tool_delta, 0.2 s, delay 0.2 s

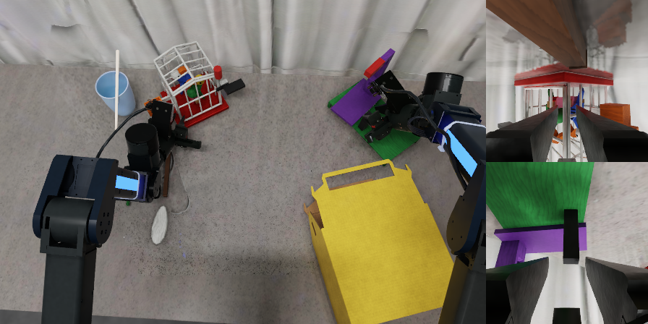R 289 780 447, -38 76 53, -81 1 -59, 37. L -176 827 465, 25 41 88, -96 0 28, 22. Camera 873, -2 92 39, 100 2 0

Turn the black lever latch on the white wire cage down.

R507502516500501500501 L498500510501501500501
